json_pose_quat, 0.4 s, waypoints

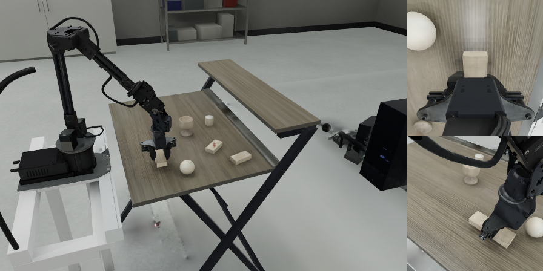R 221 -61 35, 0 15 -99, -100 1 1, 29. Camera 97 -849 554, 27 82 -50, 95 -31 0
{"arm": {"position": [0.221, -0.061, 0.035], "rotation": [0.053, -0.700, 0.710, 0.056], "gripper": 0.029}}

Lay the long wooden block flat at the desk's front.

{"arm": {"position": [0.221, -0.061, 0.028], "rotation": [0.055, -0.698, 0.712, 0.055], "gripper": 0.018}}
